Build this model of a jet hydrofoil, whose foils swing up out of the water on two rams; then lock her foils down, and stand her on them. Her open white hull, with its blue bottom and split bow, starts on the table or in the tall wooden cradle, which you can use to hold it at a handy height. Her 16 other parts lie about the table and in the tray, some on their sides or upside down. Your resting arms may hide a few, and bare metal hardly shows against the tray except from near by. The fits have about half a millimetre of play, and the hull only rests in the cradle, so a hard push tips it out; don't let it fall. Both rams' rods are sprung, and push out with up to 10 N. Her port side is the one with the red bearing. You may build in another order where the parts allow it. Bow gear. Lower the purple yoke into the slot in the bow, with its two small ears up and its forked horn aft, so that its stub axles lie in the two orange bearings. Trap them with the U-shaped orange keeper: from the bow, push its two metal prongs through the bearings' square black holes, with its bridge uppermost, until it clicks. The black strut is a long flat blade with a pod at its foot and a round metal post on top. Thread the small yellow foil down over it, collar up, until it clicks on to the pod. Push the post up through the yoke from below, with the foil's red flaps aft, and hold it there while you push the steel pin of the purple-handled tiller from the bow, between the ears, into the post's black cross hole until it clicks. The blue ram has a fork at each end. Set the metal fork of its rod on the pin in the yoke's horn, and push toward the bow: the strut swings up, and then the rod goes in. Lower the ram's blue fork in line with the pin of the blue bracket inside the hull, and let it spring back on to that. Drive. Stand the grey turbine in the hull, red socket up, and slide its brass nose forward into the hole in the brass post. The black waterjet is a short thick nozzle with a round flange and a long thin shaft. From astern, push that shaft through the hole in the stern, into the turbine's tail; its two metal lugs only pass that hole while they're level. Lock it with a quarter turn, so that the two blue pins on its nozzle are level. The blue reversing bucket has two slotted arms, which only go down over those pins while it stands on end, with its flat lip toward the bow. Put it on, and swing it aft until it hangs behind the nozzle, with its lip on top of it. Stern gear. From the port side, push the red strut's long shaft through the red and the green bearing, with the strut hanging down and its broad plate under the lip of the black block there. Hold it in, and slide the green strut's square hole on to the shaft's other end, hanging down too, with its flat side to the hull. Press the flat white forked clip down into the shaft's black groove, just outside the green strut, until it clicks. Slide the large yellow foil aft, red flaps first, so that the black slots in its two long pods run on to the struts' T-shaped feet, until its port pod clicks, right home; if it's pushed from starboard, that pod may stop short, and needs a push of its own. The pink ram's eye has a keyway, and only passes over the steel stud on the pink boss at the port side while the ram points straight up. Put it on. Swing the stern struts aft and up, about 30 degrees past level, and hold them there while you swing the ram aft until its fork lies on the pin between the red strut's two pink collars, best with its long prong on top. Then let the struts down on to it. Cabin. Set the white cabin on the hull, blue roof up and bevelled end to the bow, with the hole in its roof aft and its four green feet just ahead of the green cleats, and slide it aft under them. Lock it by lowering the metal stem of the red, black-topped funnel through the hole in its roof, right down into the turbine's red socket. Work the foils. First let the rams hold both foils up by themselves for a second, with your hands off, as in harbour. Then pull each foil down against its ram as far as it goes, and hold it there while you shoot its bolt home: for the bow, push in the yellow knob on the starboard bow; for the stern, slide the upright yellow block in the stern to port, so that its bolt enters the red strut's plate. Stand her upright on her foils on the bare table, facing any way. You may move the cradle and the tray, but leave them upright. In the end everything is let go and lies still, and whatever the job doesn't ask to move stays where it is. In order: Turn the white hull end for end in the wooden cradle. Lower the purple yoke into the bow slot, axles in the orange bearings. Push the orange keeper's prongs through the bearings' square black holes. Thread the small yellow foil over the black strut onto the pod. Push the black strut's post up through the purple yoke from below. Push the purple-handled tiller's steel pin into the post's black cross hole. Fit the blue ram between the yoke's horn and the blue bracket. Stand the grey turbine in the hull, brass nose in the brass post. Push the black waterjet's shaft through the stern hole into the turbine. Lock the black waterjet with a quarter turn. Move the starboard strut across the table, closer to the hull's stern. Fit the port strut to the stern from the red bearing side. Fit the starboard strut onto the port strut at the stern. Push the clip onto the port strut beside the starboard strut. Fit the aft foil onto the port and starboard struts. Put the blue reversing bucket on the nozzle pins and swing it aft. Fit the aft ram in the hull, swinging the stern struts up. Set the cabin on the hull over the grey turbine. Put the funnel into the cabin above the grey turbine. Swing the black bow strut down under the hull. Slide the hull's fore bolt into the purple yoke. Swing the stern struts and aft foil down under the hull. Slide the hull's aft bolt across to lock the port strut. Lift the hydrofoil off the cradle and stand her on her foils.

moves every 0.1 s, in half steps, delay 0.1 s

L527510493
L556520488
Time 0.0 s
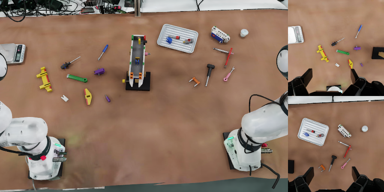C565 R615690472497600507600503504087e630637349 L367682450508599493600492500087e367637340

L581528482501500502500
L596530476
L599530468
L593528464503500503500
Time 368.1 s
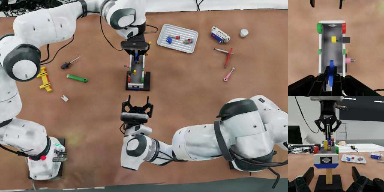C565 R494746370510505599600497491087e576662296 L490736415499598480400500504013e393652360

R472496511507490501500 L503500497
R476494514506492500500 L503498497
R476496516504492500500 L503498497
R476500516504490500500 L503498497
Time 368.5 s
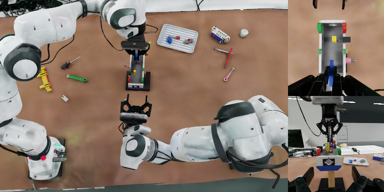C565 R492745372509501600600500491087e575664295 L490736415499598479400500504013e393653360

R474504517503490501500 L501498497
R476506514502490499500 L500500496
R476510510499490498500
R476510504499490498500
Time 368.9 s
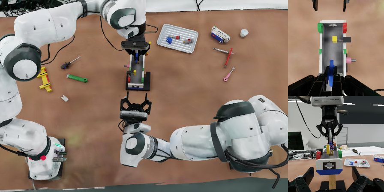C565 R492744374509499600600501491087e575664296 L490736415499598479400500504013e393653360

R477510501498490496500
R478510498498490496500
R478510498498490496500
R478510498498490496500
R478510498498490496500
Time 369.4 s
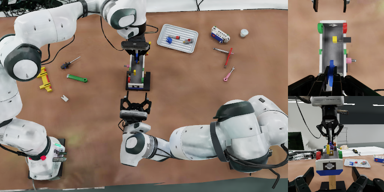C565 R492744375509499600600501491087e575665296 L491736415499598480400500504013e394653360

R478510498498490496500
R482508499499492498500
R491506499
R496504500
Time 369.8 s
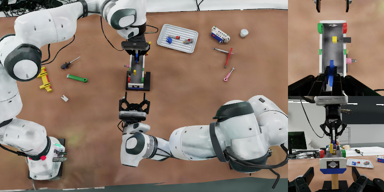C565 R489745374505499600600501495087e574665296 L491736415499598479400500504013e394653360

hold
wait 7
R502500516
R506500530
R506500530
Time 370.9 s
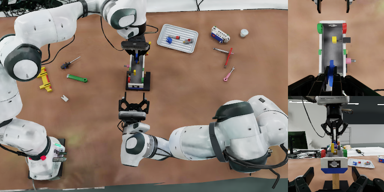C565 R489745375504499600600500496087e574665296 L490736415499598479400500504013e394653360

R508500536
R509498533
R509498529
R510498524
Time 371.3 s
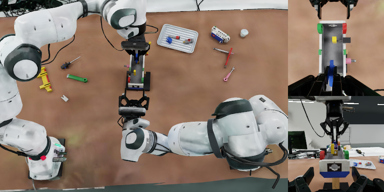C565 R489746380504499600600500496087e573665298 L490736415499598479400500504013e394653360

R509498522
R508496519
R508496519
R508496519
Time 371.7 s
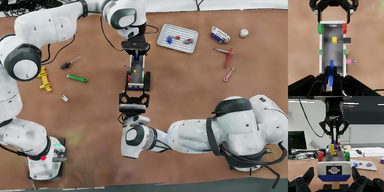C565 R489746384504499600600500496087e573665299 L490736415499598479400500504013e394653360

R509496518
R509498511
R509498507
R507496501
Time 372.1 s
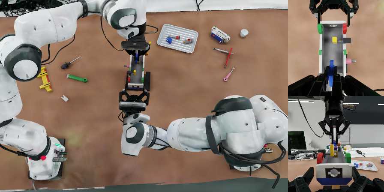C565 R489746386504499600600500496087e573665300 L490736415499598479400500504013e394653360

R507496501
R506496500
R506496500
R507496501
R507496501
R507496501
R507496501
R507496501
R506496500
R506496498
R505496496
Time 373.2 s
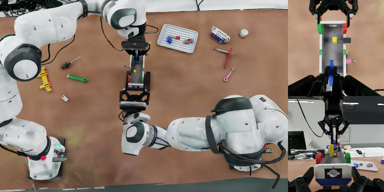C565 R489746387504499600600500496087e573665300 L490736415499598479400500504013e394653360

R505494496
R505494496
R503494497
R503496497
R501496497
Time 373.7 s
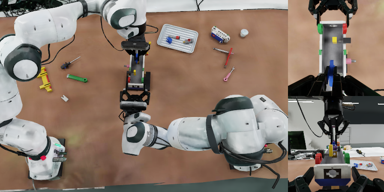C565 R490746386504499600600500496087e573664300 L490736415499598479400500504013e394653360

R501496497
R501496497
R501496497
R501496497
R501498497
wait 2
R502500499499500498460
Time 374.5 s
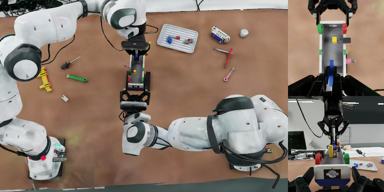C565 R490745386504499600600500496087e573664300 L490736415499598479400500504013e394653360

R500500500499500498460
R500500500499500498460
R500500500499500498460
R500500500499500498460
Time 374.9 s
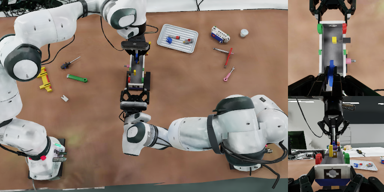C565 R490745386504499600600500496077e573664300 L490736415499598479400500504013e394653360

R500500500499500498460
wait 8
L500504500
L500508500
L502512499503500501490
L502514499
L504516500
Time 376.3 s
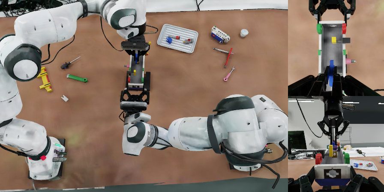C565 R490745386504500600600500496077e573664300 L490736414498598479400499504013e394653360

L505518502
L507514506
L506512510
L509510511
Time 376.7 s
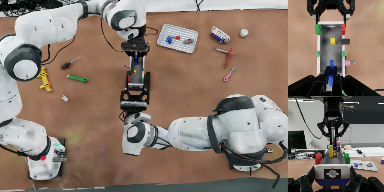C565 R490745386504500600600500496077e573664300 L489738414498598478400499505013e394653360

L509508511
L511508511
L510508509
L510508509
L510508509
L510508509
L510508509
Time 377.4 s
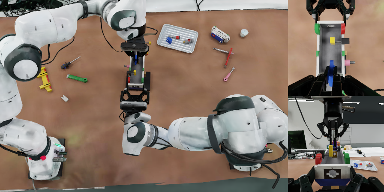C565 R490745386504500600600500496077e573664300 L490738414498598479400499504013e394653360

L509506507
L507506506
L504504505
L502504506
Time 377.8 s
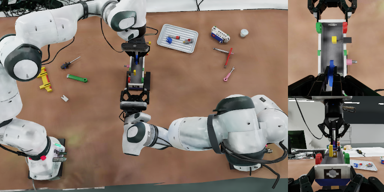C565 R490745386504500600600500496077e573664300 L490738414499598479400500504013e394653360

L500502506
L500502506
L500502506
L502502506
L502502504
L502502504
L502502504
L502502504
L502502504
L502502504
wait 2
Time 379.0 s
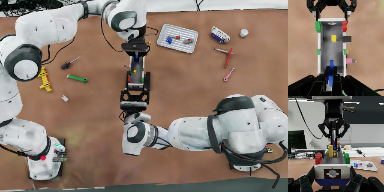C565 R490745386504500600600499496077e573664300 L490739415498598480400499505013e394653360

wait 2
L504502500
L503502503
L503502503
L503500503
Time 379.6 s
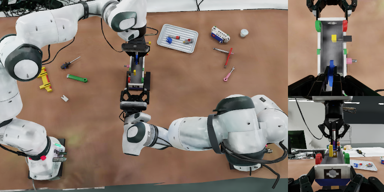C565 R490745386504500600600499496077e573664300 L490739415498598480400499504013e394653360

L503498503
L503498501
L503496501
L503496501
L503496501
L503496501
L503496501
L503496501
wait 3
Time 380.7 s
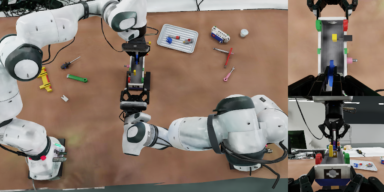C565 R490745386504500600600499496077e573664300 L491739415499598481400499504013e394653360

hold
L501502502
L500502504
L499502507
L497502508
L497502510
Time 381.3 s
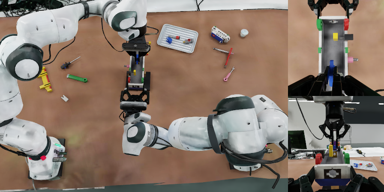C565 R490745386504500600600499496077e573664300 L491739416499598480400500504013e394654361

L497502508
L496500510
L496500510
L494498511
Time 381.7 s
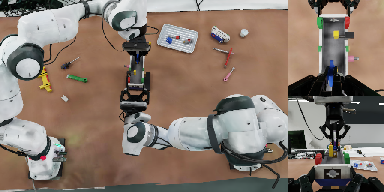C565 R490745386504500600600499496077e573664300 L491740417499598480400500504013e394655362

L495498513
L494498511
L493496509
L494496507
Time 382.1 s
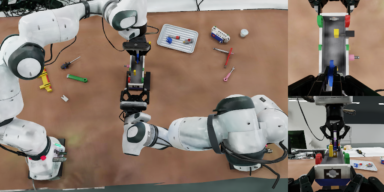C565 R490745386504500600600499496077e573664300 L492740418499598480400500504013e395655362

L494496507
L494496507
L494496507
L494496507
L494496507
L494496507
